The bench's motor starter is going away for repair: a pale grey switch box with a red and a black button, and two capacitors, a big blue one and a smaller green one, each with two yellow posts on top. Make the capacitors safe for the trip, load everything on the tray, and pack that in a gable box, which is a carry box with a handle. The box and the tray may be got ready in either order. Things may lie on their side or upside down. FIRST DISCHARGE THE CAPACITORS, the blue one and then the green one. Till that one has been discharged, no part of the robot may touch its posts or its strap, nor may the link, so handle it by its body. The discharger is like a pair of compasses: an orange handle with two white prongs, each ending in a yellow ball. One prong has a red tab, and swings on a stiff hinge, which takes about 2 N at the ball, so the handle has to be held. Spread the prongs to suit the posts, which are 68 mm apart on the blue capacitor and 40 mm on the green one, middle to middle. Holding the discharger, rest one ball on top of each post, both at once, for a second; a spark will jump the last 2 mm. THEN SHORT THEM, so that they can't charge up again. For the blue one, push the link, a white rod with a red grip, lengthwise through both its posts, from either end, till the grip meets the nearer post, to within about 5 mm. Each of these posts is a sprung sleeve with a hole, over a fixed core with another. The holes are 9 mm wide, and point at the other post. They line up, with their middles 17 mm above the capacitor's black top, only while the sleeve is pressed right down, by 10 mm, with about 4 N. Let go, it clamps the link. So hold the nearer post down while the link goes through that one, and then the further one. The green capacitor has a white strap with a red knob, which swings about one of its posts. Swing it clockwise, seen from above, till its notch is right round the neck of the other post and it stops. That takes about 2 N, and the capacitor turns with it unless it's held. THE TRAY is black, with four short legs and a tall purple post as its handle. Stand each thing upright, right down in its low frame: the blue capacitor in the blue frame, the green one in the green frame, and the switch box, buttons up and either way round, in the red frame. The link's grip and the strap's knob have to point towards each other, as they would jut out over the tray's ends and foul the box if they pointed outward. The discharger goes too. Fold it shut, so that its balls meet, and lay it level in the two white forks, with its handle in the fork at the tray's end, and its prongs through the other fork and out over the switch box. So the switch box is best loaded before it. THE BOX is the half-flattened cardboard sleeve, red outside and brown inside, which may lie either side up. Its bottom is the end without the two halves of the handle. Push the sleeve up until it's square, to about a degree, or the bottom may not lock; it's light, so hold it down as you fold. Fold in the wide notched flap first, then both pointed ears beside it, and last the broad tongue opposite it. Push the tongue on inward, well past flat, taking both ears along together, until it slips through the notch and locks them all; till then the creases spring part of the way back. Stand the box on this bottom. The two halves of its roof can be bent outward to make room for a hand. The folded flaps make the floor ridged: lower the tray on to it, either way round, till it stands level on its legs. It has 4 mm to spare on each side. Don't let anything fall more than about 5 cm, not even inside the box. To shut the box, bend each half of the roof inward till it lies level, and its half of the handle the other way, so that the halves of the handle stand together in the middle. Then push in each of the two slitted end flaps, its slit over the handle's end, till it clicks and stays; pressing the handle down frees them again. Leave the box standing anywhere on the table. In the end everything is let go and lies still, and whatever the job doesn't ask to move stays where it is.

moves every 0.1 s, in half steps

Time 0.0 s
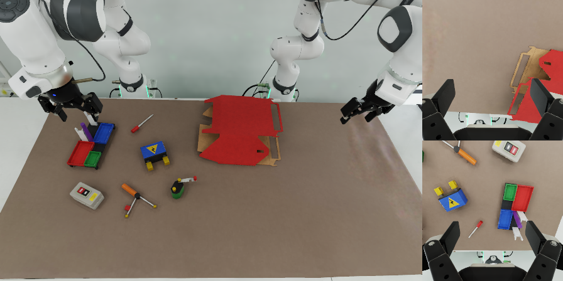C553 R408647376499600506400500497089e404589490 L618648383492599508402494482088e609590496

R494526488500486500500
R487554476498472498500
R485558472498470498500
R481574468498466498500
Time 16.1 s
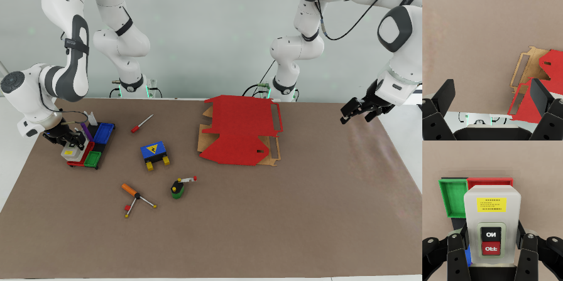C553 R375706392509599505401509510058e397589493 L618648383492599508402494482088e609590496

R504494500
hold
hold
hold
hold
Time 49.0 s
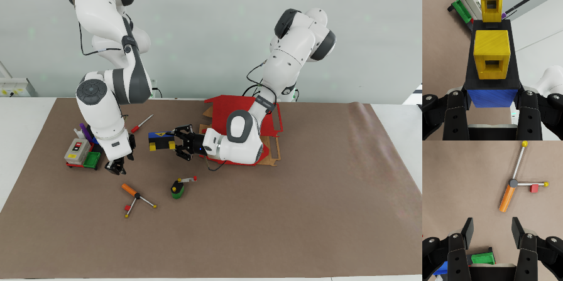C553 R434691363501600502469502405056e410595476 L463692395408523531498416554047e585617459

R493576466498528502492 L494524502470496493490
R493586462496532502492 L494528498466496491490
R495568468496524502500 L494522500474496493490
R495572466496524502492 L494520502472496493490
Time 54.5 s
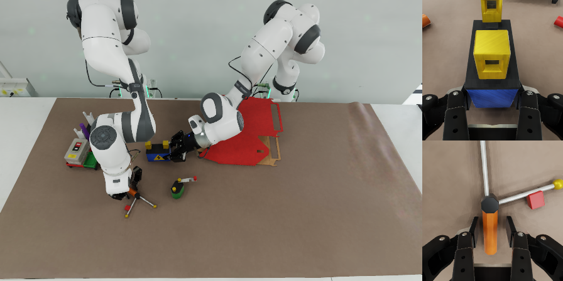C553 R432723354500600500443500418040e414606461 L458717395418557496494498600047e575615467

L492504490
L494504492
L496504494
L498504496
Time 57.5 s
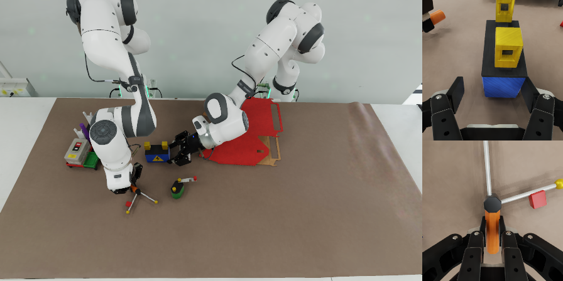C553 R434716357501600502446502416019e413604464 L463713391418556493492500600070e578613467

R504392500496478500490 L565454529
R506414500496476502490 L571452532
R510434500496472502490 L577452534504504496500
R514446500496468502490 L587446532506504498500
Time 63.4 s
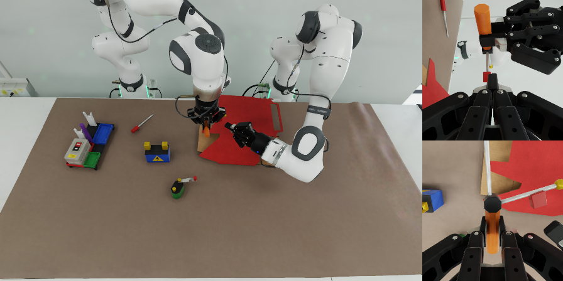C553 R501679400501600502600499510019e421592487 L519676403419498558504400503000e605613459

R498484480 L504500522506502490499
R500490486 L504500522506502490499
R502496492 L504500522506502490499
R502502496 L504502520506502492499
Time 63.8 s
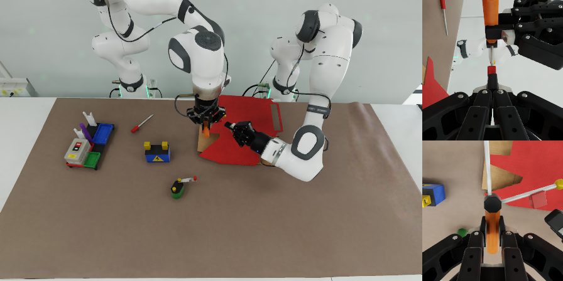C553 R501677398501600500600499510019e421592487 L519676404419498558503400501000e605613459

R502504498 L506502516504500492499
R502504500 L506504510502500494499
L504504506
L504504502
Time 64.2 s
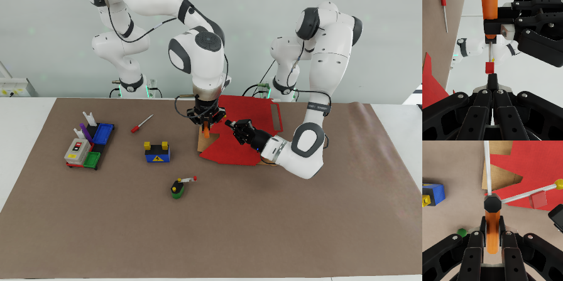C553 R501677398500600500599500510019e421593487 L519675405419499558501400500001e605611461

L502506502
L502506500
L502506500
L502506500
L502506500
L502506500
L502504502
L502504502
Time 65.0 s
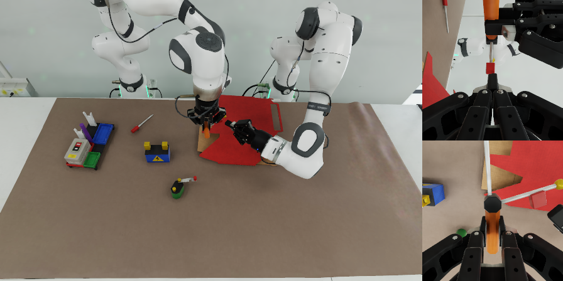C553 R501677398500600500599500510019e421593486 L519676405419500558500400500001e605611461

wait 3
L496502506
L492502512
L486500518
L484500522
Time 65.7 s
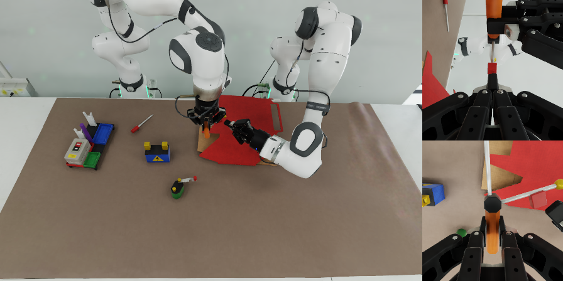C553 R501677398500600500599500510019e421593486 L518676407419500559500400499001e604611461

L482498522
L480496522
L480496520
L480494518
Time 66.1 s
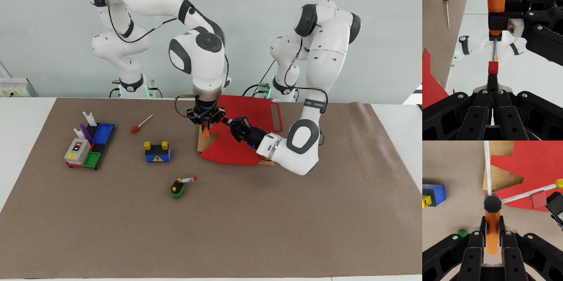C553 R501678398500600501599500510019e421593486 L517677409419501559498400499001e603609463

R504498498 L480494516
R506498498 L476494515
R506498498 L474494515500498506499
R506498498 L472494517500498506499
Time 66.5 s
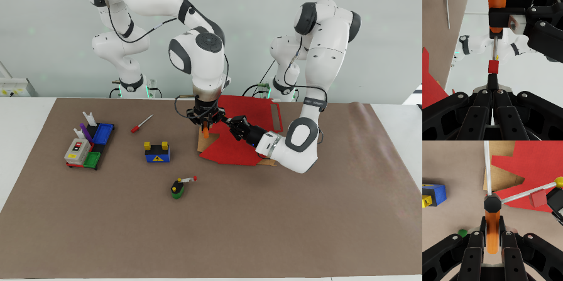C553 R500678398499600501599501511019e421593486 L516677411419502559497400499000e603608464

R506498498 L472494515500500506499
R508498498 L474494513498500506499
R508498500 L476494509498500506499
R510498500 L478494508498498506499
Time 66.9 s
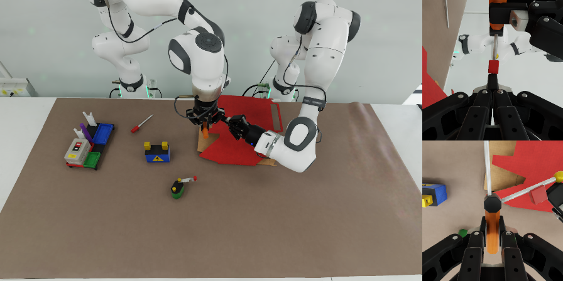C553 R500678398499600501599501511019e421593486 L515677412419502559497400499000e603608464

R510498500 L478494506498498506499
R510498500 L478494506498498506499
R510498500 L478494506498498506499
R510498500 L478494506498498506499
R510498500 L478494506498498506499
R508498500 L478494506498498506499
R508498500 L478494504498498508499
R508498500 L478494504498498506499
R510498500 L482494502
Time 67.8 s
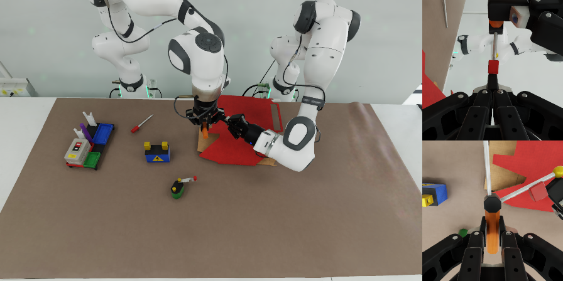C553 R500678398499600500599501511019e421593486 L514677413419501559498400499000e602608464

R512498502 L484492498
R512498502 L486494496
R512498502 L486494496
R512500504 L486494496
R512500504 L486494496
R510500504 L486494496
R510500504 L486494496
R510500504 L486494494
R512500504 L486494494
R512500504 L486494494
R508500504500508498490 L486494494
R506500504500516498490 L486494494
R504500504500524498490 L486494494
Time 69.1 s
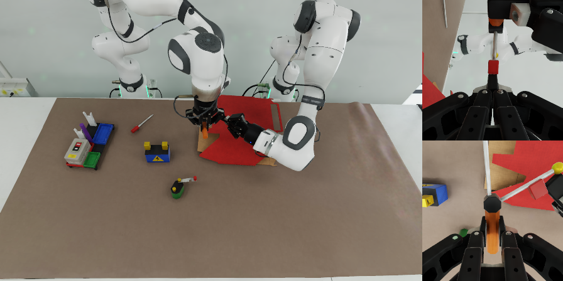C553 R500678397499600500600501508019e421593486 L514677413419501559498400499000e602608465

R504500504500528498490 L486494496
R504500506500530498490 L486494496
R502500506500530498490 L486494496
R502500508500530498490 L486494494
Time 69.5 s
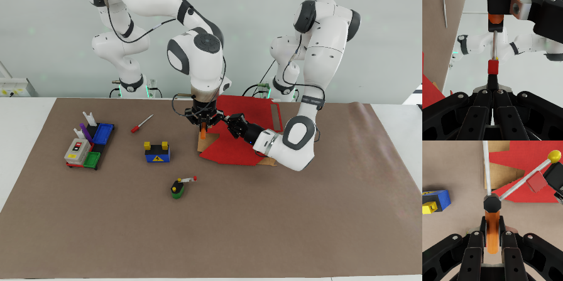C553 R499678397499600500600501495019e421593486 L514677413419501559498400499000e602608465

R502500510500530498490 L486494494
R504498510500524498490 L488494494
R504498512500516498490 L488496494
R506498512500510498490 L488496494
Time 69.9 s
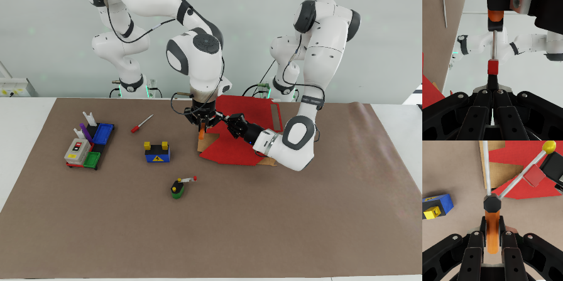C553 R498678396499600500599501486019e421593486 L514677413419501559498400499000e602608465

R508498514500506498490 L488496494
R508498514500506498490 L490496494
R508498514 L490496494
R508498514 L490496494
R508498514 L490496494
R508498514 L490496494
R508498514 L490496494
R508498514 L490496494
R508498514 L490496494
R508498514 L490496494
R508498514 L515496476
R508498514 L539496459
R508498514 L543496455
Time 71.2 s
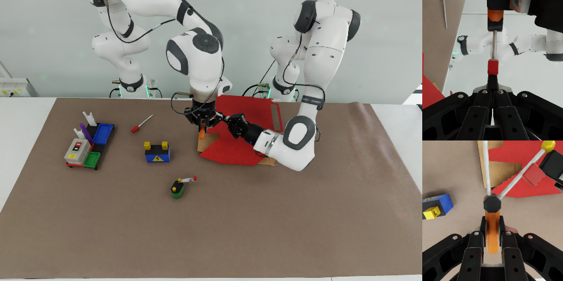C553 R499677396500600499599500484019e421593486 L515676412419501558499400499000e603608465

R506500516 L563496441
R498502520 L579498430
R494504518 L573502434
R478506518504514502490 L583506436502506502499
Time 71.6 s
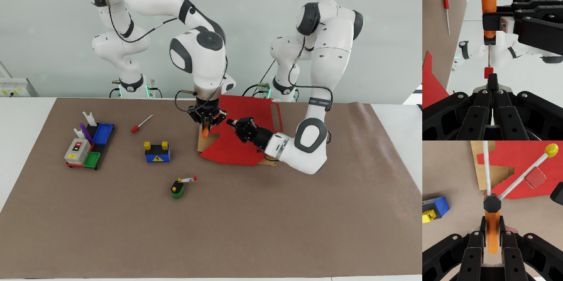C553 R502677397500600499598499482019e421593487 L522674405416501555500400501000e605609463

R460510513504530502490 L591512440504510500499
R452510511504530502490 L583514452504510500499
R444512513504536500490 L567516465504510498499
R438512515504542500490 L548516481504510498499
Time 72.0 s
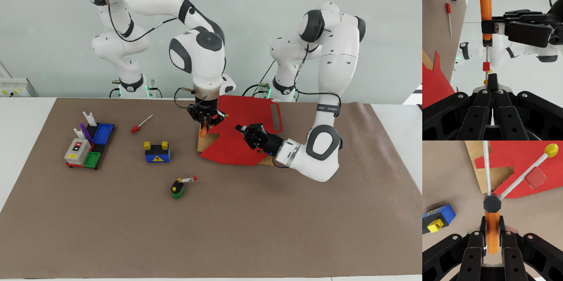C553 R500678399499600499594500467019e421592488 L529674399416500554501400502000e608612460

R434512519504550500490 L534514493504512496499
R432514521504554500490 L530512497504512496499
R432514521504556498490 L530512497504512496499
R432514521504556498490 L530514497504510496499
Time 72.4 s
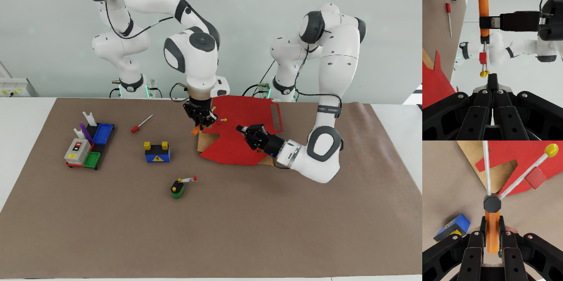C553 R495680401499600500582501442019e419591491 L529674398416500555501400501000e608613459

R430514521504556498490 L530514499504510496499
R430514521504556498490 L530514499504510496499
R432516521504556498490 L530514499504510496499
R434516523504556498490 L530514499504510496499
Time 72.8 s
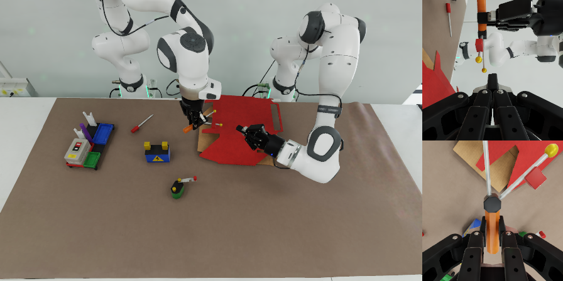C553 R489681403499600501562501421019e416589495 L529674398417500555501400501000e608613459

R434516523504556498490 L530514499504510496499
R434514523504556498490 L526512495504508498499
R434514523504556500490 L520508490
R434514523502556500490 L512504492
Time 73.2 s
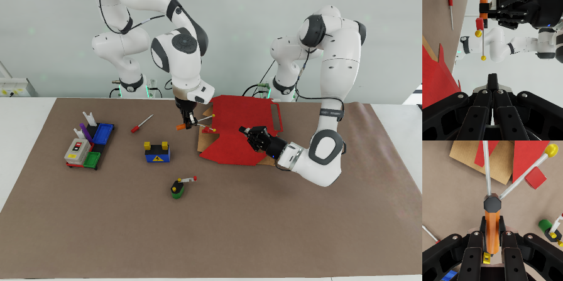C553 R483683405499600502537502407019e414588498 L532676398418500558500400499000e609615457

R436514523502556500490 L506500496
R436514523502556498490 L504498500
R435512525504556498490 L504496500
R436512523504556498490 L504496500
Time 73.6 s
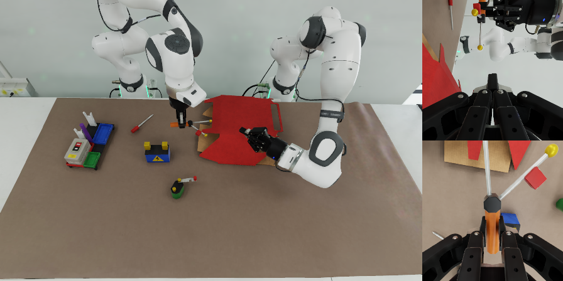C553 R477685407498600503509503400019e412587502 L532676398419499558500400499000e609616457

R436512523504556498490 L504498500
R438514523502556498490 L504498502
R437514525502556498490 L504498502
R437514525502556498490 L504498502
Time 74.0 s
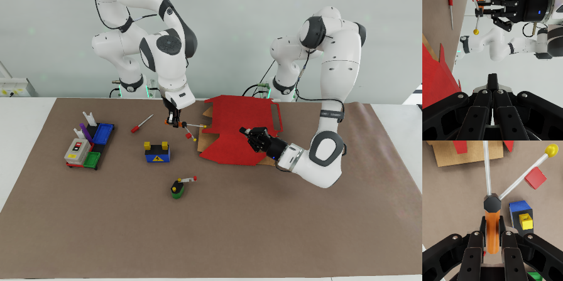C553 R472686410499600503480503402019e411587505 L532676398419499558500400499000e609616457

R437514525502556500490 L504498502
R437512525502556500490 L504498502
R437512525502556500490
R439512525502556498490
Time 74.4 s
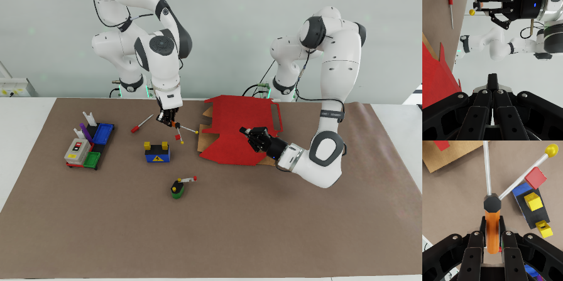C553 R466688412498600504453503412019e409586509 L533676398419499558500400499000e609616457

R439512525502556498490
R439512525502556498490
R439512525502556500490
R439512527502556500490
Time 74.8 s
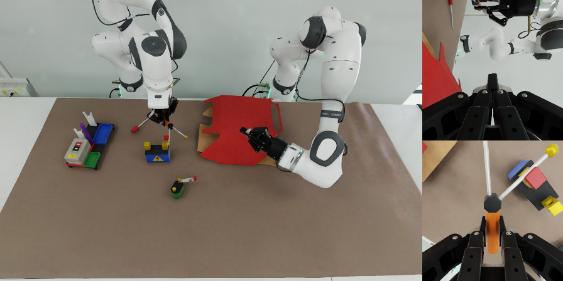C553 R461689414498600505432502427019e408586512 L533676398419499558500400499000e609616457

R452508521502540498490
R454508521502536498490
R458508519502534498490
R458508519502534498490
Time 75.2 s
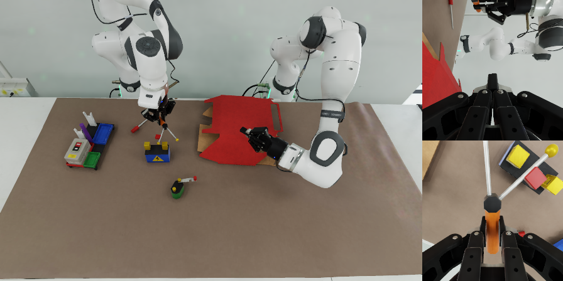C553 R456691416498600506417502444019e408586515 L533676398419499558500400499000e609616457

R464506515500526498490
R466506515500524498490
R466506517500524498490
R464506517500526498490
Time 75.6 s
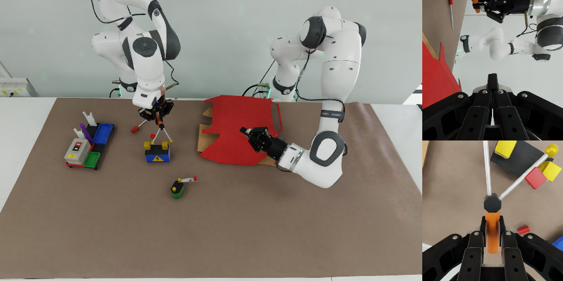C553 R454691417498600506411501455019e407586516 L533676398419499558500400499000e609616457

R462506517502528498490
R466504515502520498490
R472504513500512498490
R478502514500506496490
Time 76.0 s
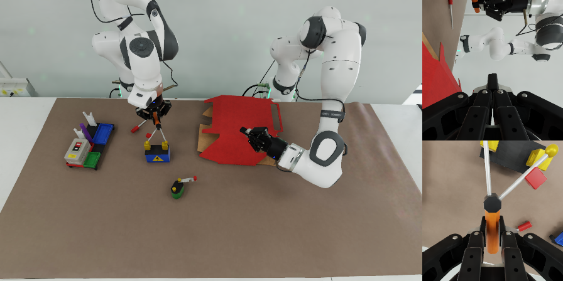C553 R452692417499600506407501463019e407586517 L533676398419499559500400499000e609616457

R480502514
R480500512
R480500510
R480500510
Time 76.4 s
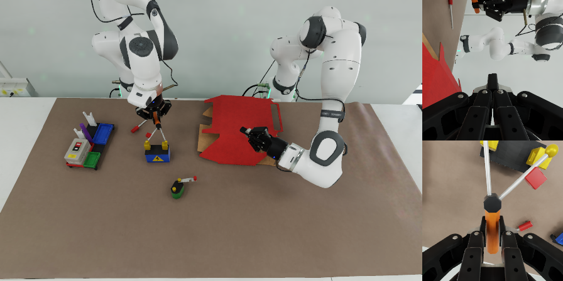C553 R452692418499600506407501463019e407586518 L533676398419500559500400499000e609616457

R480502510
R480502510
R480502510
R480502510
R480502510
R482500508
R488500506
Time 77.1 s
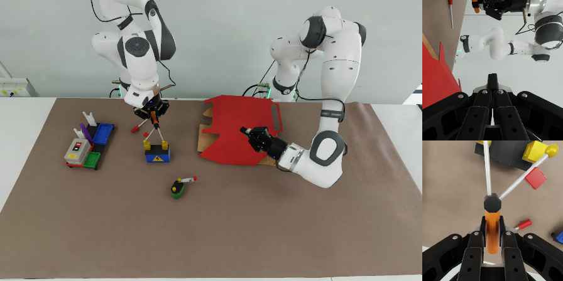C553 R449692418500600506406502466019e407586519 L533676398419500559500400499000e609616457

R496498504
hold
hold
hold
hold
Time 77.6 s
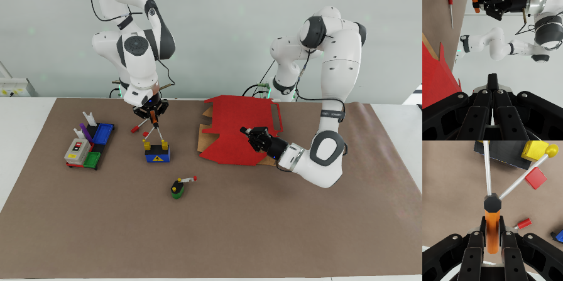C553 R449692419500600506406502465019e407586520 L533676398419500559500400499000e609616457

hold
hold
hold
hold
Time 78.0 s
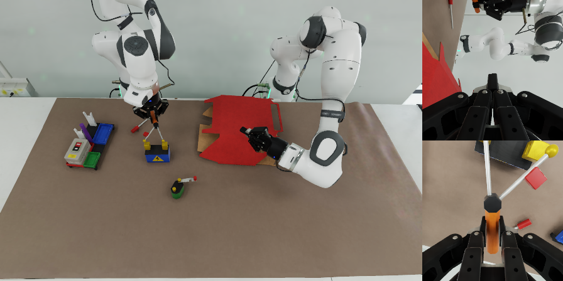C553 R449692419500600506407502464019e407586520 L533676398419500559500400499000e609616457

hold
R498508500502496500490
R496516500502490500490
R496516500502492500490
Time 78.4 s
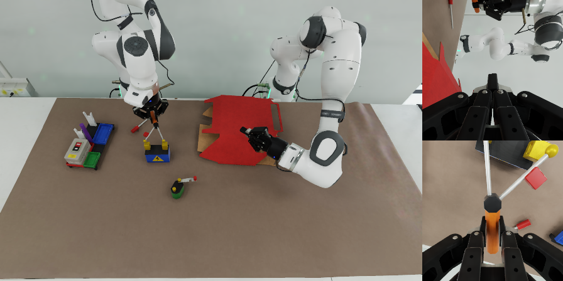C553 R449693419500600506408503462019e407586520 L533676398419499559500400499000e609616457

R496520500502494500490
R498520498
R500522496
R502522494
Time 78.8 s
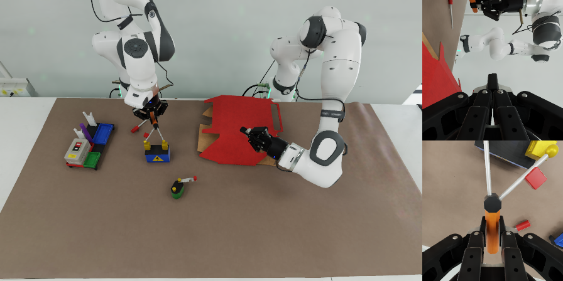C553 R448695420500600506408503460019e407586520 L533676398419500559500400499000e609615457

R502524494
R504526494
R504522494
R504520494
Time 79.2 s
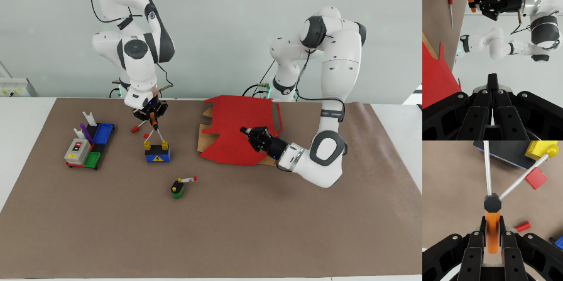C553 R448696419500600505408502460019e407586520 L533676398419500559500400499000e609615457

R504518496
R504518496
R504518496
R504518496
R504518496
R504518496
R504514496
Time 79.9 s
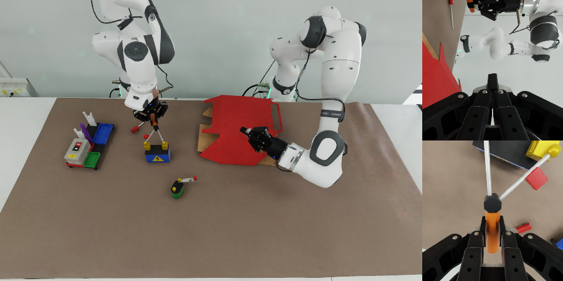C553 R448697419500600506408503460019e407586519 L533676398419500558500400499001e609615457

R504508496
R502504496
R502500496
R502498496
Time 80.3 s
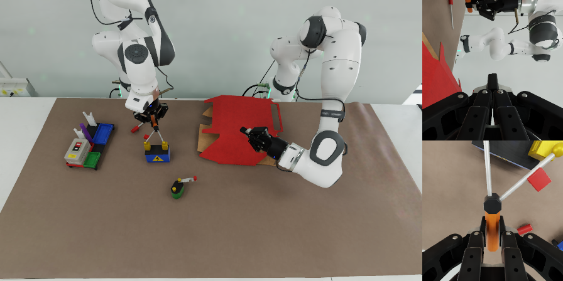C553 R448698419501600507408503460019e407586518 L533676398419500558500400499000e609615457

R502496496
R502496496
R502496496
R502496496
R502498496
R502498498
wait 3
R500486500
R500474500
R500462500
R500450502
